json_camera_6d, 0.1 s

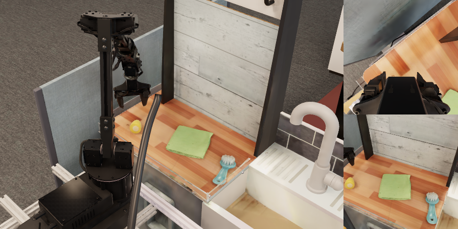R -106 -36 1227, -2 69 72, 99 -10 13, 49. Camera 778, 0 -80 -60
{"arm": {"position": [-0.106, -0.036, 1.227], "rotation": [-0.164, -0.716, 0.678, 0.986, -0.103, 0.130], "gripper": 0.049}}

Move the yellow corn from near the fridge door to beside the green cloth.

{"arm": {"position": [-0.102, -0.028, 1.220], "rotation": [-0.134, -0.704, 0.698, 0.991, -0.085, 0.104], "gripper": 0.049}}
